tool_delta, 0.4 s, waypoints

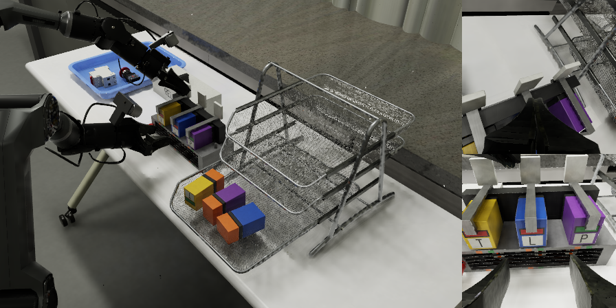R -170 624 896, 75 35 57, 60 0 -80, 54. L -109 549 978, 78 63 -7, 20 -35 -91, 0. Camera 704, 0 61 79, 100 -1 0

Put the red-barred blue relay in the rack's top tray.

R508496499502503499501 L504516490495500498500
